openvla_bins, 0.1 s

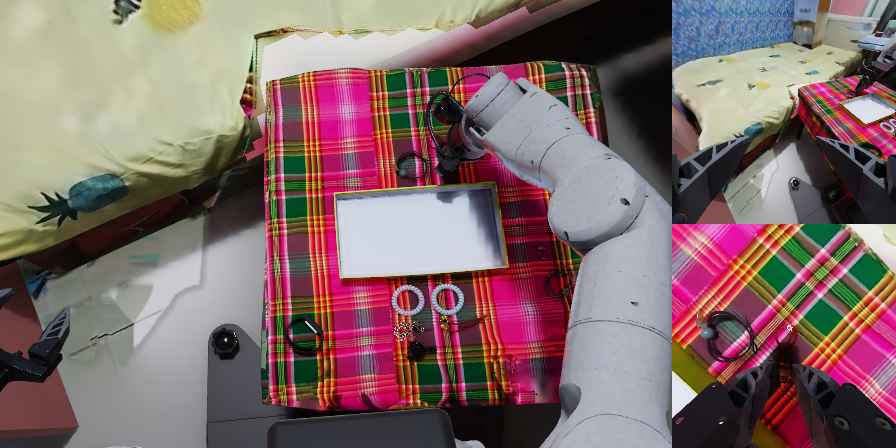R 210 -123 1232, -15 12 98, 69 -70 19, 25. L -401 110 912, 27 -59 76, 95 29 -11, 79. Camera 1169, 0 -27 -96

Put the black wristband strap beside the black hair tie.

128 127 127 128 128 128 84 128 128 128 128 128 128 255
